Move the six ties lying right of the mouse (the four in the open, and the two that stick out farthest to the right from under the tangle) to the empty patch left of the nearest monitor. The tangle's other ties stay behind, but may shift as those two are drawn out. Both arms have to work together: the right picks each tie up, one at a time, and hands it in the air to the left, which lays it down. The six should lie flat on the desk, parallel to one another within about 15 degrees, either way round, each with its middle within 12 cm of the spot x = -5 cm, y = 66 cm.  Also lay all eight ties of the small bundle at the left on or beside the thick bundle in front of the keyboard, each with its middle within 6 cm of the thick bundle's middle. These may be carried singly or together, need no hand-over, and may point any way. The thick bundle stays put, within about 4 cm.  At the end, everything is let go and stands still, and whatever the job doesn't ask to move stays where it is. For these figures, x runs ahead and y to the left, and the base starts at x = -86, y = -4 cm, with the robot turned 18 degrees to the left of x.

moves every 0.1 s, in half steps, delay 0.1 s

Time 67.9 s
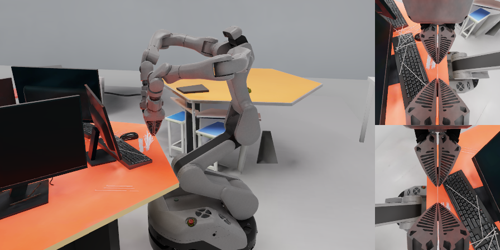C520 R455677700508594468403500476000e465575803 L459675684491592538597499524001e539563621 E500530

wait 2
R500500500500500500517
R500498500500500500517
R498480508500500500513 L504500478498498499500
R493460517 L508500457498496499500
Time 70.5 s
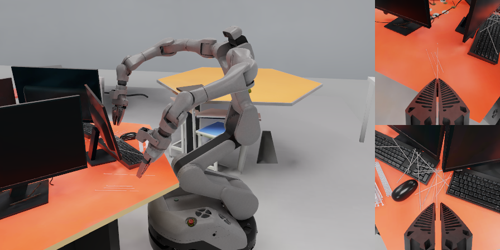C520 R391697774487594470409500541015e476592832 L447689593451586513529503596001e556573614 E500530

R498536491 L450550479507456510500
R499528496e500526492 L452556480505460510500
R499516496e501518496 L472552490503478505500
R507516506 L492546500502494501500
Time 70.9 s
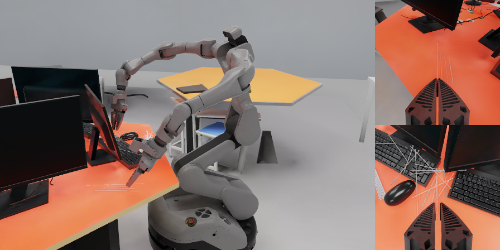C520 R390702771486594469409500540015e475595829 L438699590443582502503500600001e552578615 E500530

R502506507 L498524499
R503506505 L501508498
R503506505
R503506505
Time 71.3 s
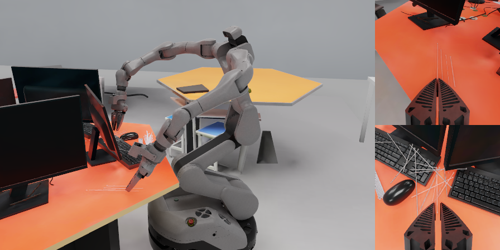C520 R390702772486594469409500541015e475596829 L438702590443582502503499600001e550580616 E500530

R503504503
hold
hold
hold
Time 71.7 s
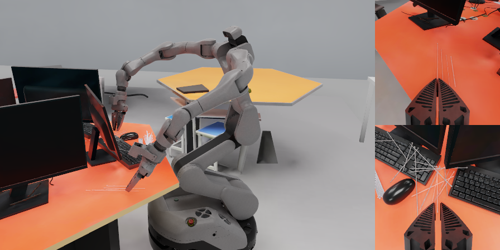C520 R391703772487594469409500541015e475596829 L438702589443582502502499600001e549580616 E500530

hold
R501504502500500500495 L499506502
R503508505500498500495 L499510502
R501508504 L500508500500500500514
R499506502 L500504500500500500512
R498504501 L500498500500500500508
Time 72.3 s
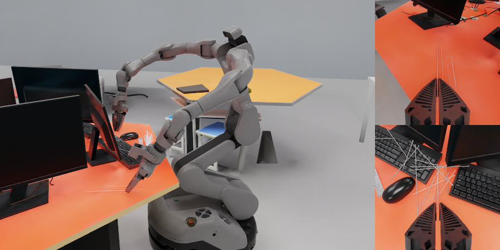C520 R391704773487594469408500540011e475597829 L438703589443582502502499600011e549580616 E500530

L499496502
R499502498 L499484502
L500472500
L501478498
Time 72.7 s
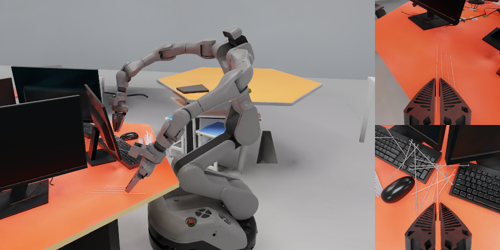C520 R391705773487594469408500540011e475597829 L438701590443582502502499600011e550580615 E500530

L499488498
L499496496
L499496496
L499496498
L499496498
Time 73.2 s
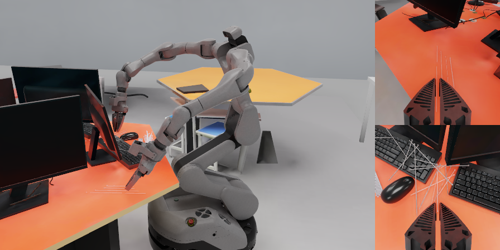C520 R391705773487594469408500540011e475597829 L438700590443582502502499600011e551579615 E500530

hold
hold
hold
hold
R500500500
R500502500
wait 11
R500502500500500500489
R500502500500500500489
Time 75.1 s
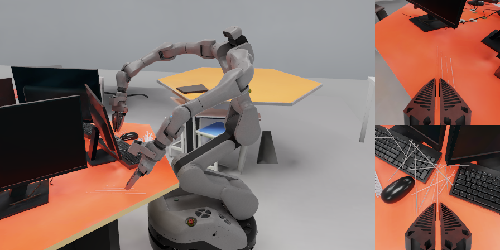C520 R391705773487594469408500540005e475597829 L438700590443582502502499600011e551578615 E500530

hold
hold
R501488502507502498500
R501476504514502494500
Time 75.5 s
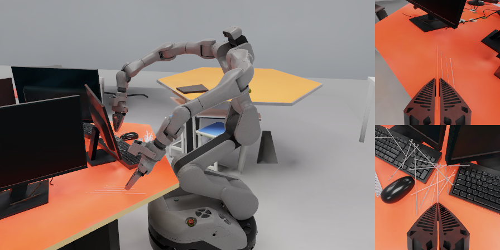C520 R392705773488595471409501540000e474596827 L438700590443582502502499600011e551578615 E500530

R499460504521500492500
R496450501526498491500
R496446505528498489500
R497446510528500489500
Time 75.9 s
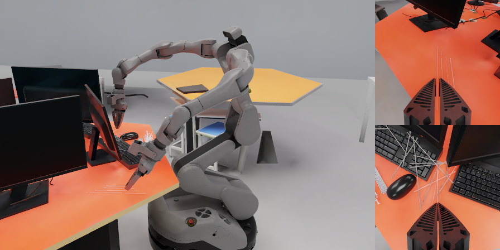C520 R393698776496599488408501540000e469592817 L438700590443582502502499600011e551578615 E500530

R502452521525500493500
R508458531523500494500
R515470548514500496500
R518480553
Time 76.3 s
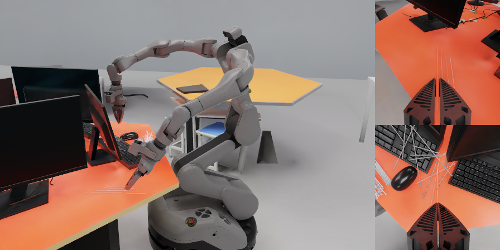C520 R396692782502600503408501539000e467587811 L438700590443582502502499600011e551578615 E500530

R522490567
R521492571
R518492559
R513490549
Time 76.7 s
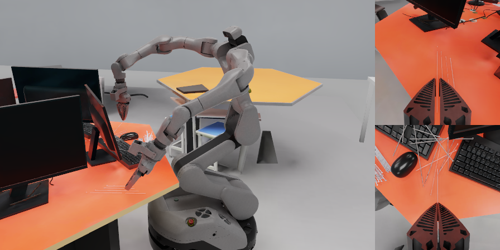C520 R402692794503600503408501539000e470584821 L438700590443582502502499600011e551578615 E500530

R504492528
R497492512
R494492505
R494494505
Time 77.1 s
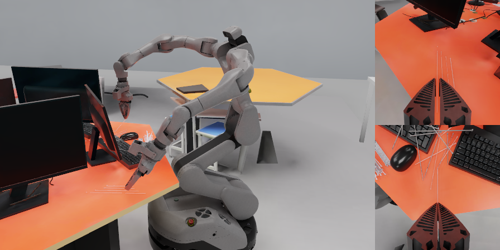C520 R403692797503600503408501540000e471583825 L438700590443582502502499600011e551578615 E500530

R495494503
R495494503
R497496503
hold
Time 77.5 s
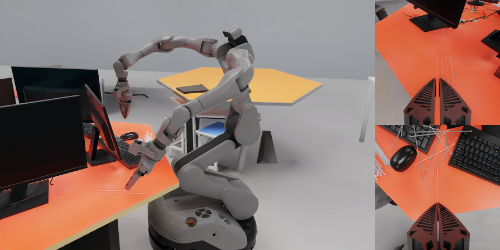C520 R402691798502600503408501540000e471583825 L438700590443582502502499600011e551578615 E500530

hold
hold
hold
R508500517 L500484500
R515498534 L502466501
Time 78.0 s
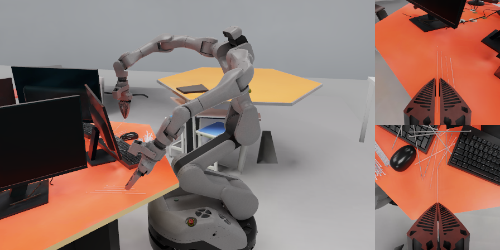C520 R403691799502600504408500540000e473582829 L438699590443582502502499600011e552577615 E500530

R511478532484496506500 L510450515497510497510
R506458523469490512500 L518444532496518493510
R503444518460488516500 L525442549497526489506
R505438510454486516500 L529444556496532486500
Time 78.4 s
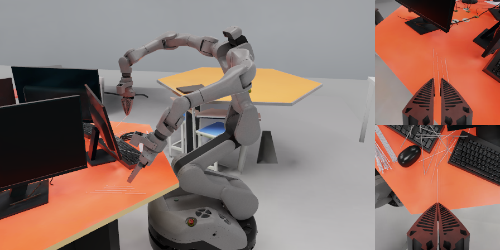C520 R405685804496599487406500533000e483581842 L442689595448585506514501599020e556573615 E500530

R522446473459482513500 L534450564494534486500
R538456440466480511500 L537456567494536486500
R550476406478482504500 L536458569494536484500
R552490392489484501500 L536458571494536484500
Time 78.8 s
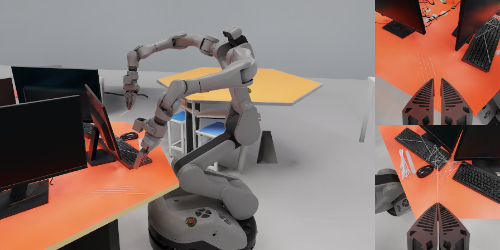C520 R412677794493593464402500521000e495583853 L450680608461591514539503592020e558567615 E500530

R553496380494484500500 L532460576494538486500
R552496378496482501500 L531460580495538488500
R554498378496482499500 L529462587497540489500
R558502379497482497500 L525464593497540489500
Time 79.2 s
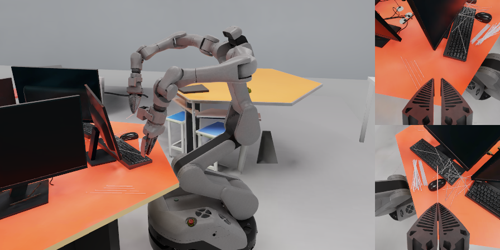C520 R422676770496591460401500510000e492582851 L457672623475595519563502578020e557563615 E500530

R560504380496482499500 L519468601498540493500
R561506380496482499500 L515470606501540496500
R563508381497484497500 L511476607503540497500
R563508381499484498500 L506482608504538499500
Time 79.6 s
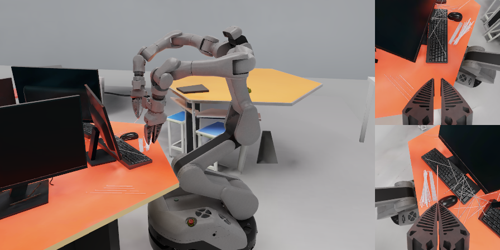C520 R432676746500590457400500499000e484580844 L460666644484596524582499557020e554559617 E500530

R563508381499482498500 L503486611506536502500
R566506380497480497500e452520436 L501486613506536502500
R565508381496482499500e455526433 L501492613508532502500
R572520387497484495500 L504498607508530500500
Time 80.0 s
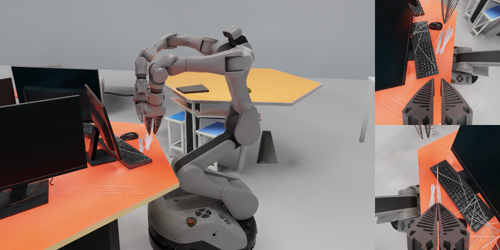C520 R442675722505589455401499487000e475581832 L460663665488595530593500537020e548558619 E500530

R563512397497484495500 L504512588506524500500
R552506407499486498500 L501520575506520500500
R543506423499490498500 L502528551504510499500
R537506436499490498500e485522452 L502532530
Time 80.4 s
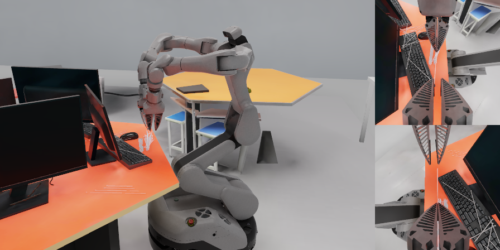C520 R452676704510589455402500478000e469583820 L459666678491594534597500524020e543558620 E500530

R523504465e493520473 L506522516
R517508490 L509510511
R507504498 L508504509
R505500497 L506504508
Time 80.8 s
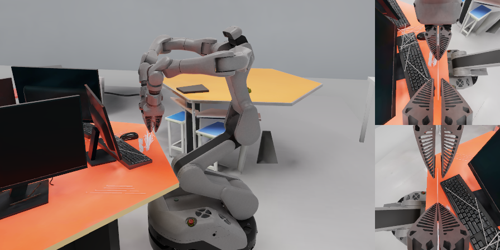C520 R454677700511589455403500476000e468585815 L459668679491593534597500524020e541559621 E500530

R505500497 L507504506
R506500495 L503502503
R505500497
hold
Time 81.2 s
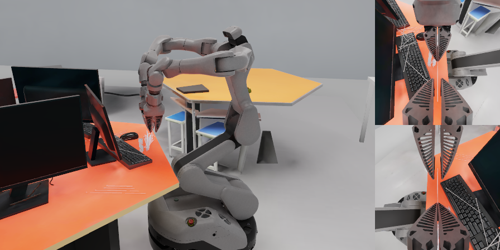C520 R454677700511589455403500476000e468585815 L459668680492593535597500524020e541559621 E500530

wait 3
L498518508
L496534515
L495540517
L495538517
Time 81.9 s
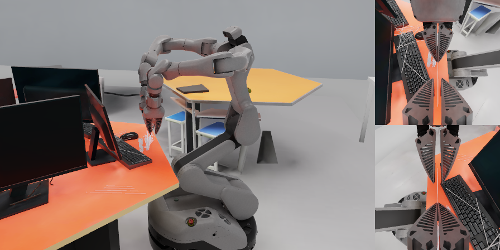C520 R454677700512588455403500476000e468585815 L459672682492593535597499524020e539560621 E500530

L497522512500502500480
L499508504500502500480
hold
hold
